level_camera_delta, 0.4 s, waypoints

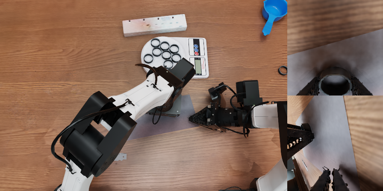R 137 887 234, -84 53 10, 53 85 -7, 0. L 48 883 259, 3 100 1, 100 -2 -10, 30. Camera 901, -1 94 33, 100 1 0

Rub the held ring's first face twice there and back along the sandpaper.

R518523493497503490500 L562498506501498497470
